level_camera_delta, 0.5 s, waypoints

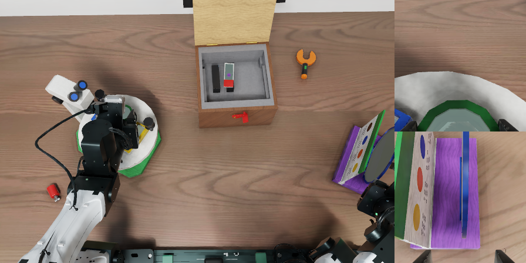R 393 748 144, 33 71 63, 89 -1 -45, 34. L -200 761 331, 4 47 88, 100 0 -5, 44. Camera 914, -2 94 35, 100 2 0

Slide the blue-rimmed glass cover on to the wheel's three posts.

R500500500500500500499 L502478509506501499515
